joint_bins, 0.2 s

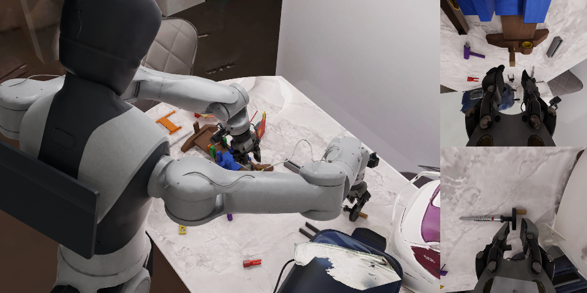R joints 4 -32 -27 -66 9 20 47, 495 -512 71, 23 -21 -95, -16 -97 17, 23. L joints 4 -103 8 -50 -151 37 47, 435 -182 123, 6 -33 -94, 95 -26 15, 32. Camera -613 -669 1398, 60 35 -72, 50 -87 0

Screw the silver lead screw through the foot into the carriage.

128 128 128 128 128 128 128 53 128 128 128 128 128 128 128 68
